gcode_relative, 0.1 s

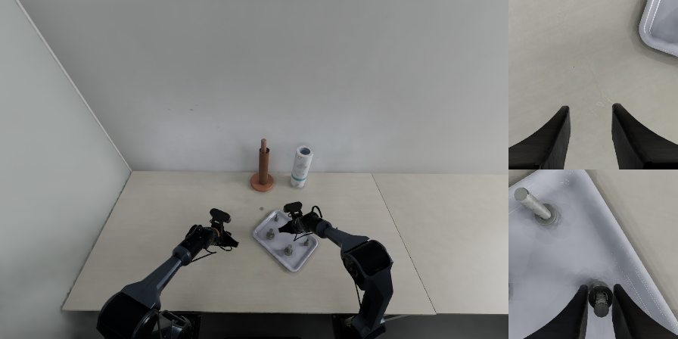R 380 -133 48, 37 11 -92, 25 -97 -1, 19. L 299 165 135, 41 -18 -89, -40 -92 0, 32. Camera -61 43 952, 66 0 -75, 0 -100 0

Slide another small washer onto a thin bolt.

T1 G91 G1 X0.0 Y0.0 Z-0.5 A0.0 B0.0 C0.0 S15.5
T2 G91 G1 X0.0 Y0.0 Z0.0 A0.0 B0.0 C0.0 S32.7
